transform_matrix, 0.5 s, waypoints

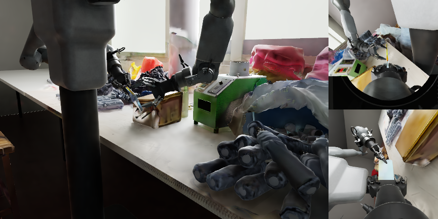R 209 -39 162, -59 73 -36, 42 -10 -90, 88. L 229 28 160, -3 -83 -56, -84 33 -43, 10. Camera -348 -911 361, 61 75 -24, 78 -63 0
right matrix: 0.689 0.424 -0.588 0.209 0.681 -0.099 0.726 -0.039 0.250 -0.900 -0.357 0.162; gripper: 0.088
left matrix: -0.538 -0.842 -0.034 0.229 -0.458 0.326 -0.827 0.028 0.708 -0.429 -0.561 0.160; gripper: 0.010

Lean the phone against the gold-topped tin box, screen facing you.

right matrix: 0.688 0.426 -0.588 0.217 0.682 -0.102 0.724 -0.048 0.248 -0.899 -0.360 0.166; gripper: 0.089
left matrix: -0.537 -0.843 -0.021 0.229 -0.462 0.315 -0.829 0.028 0.706 -0.436 -0.559 0.160; gripper: 0.000
